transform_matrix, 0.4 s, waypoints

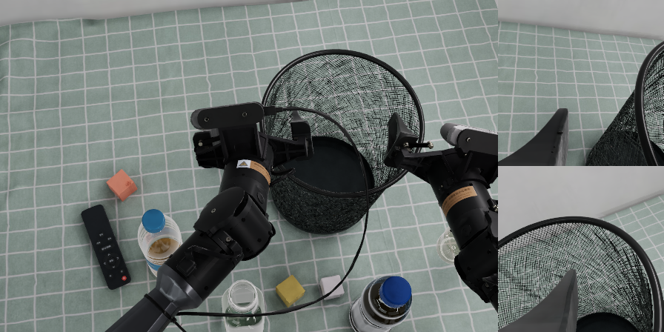R 371 -241 295, 92 -1 -39, -15 -94 -32, 100. L 412 -11 290, 82 -21 -54, -12 -97 20, 100. Camera 16 52 1055, 40 -5 -91, -13 -99 0
right matrix: 0.357 -0.147 0.922 0.371 -0.348 -0.938 -0.014 -0.241 0.867 -0.315 -0.386 0.295; gripper: 0.100
left matrix: 0.565 -0.119 0.816 0.412 0.100 -0.972 -0.211 -0.011 0.819 0.201 -0.538 0.290; gripper: 0.100

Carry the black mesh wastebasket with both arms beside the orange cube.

right matrix: 0.353 -0.135 0.926 0.376 -0.343 -0.939 -0.006 -0.236 0.871 -0.315 -0.378 0.298
left matrix: 0.560 -0.117 0.820 0.413 0.105 -0.972 -0.211 -0.018 0.822 0.204 -0.532 0.291
